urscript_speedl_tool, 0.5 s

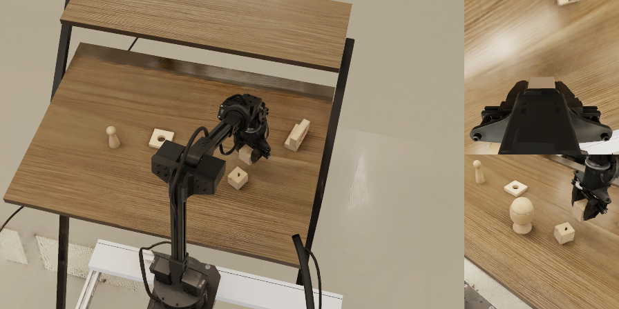R 36 1113 735, 0 100 1, 76 0 -66, 29. Camera 1182, 0 84 55, 100 0 0

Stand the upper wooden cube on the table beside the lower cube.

speedl(in_tool([0.010, 0.000, 0.048, -0.01, -0.01, 0.01]), a=5)
rq_move(255)
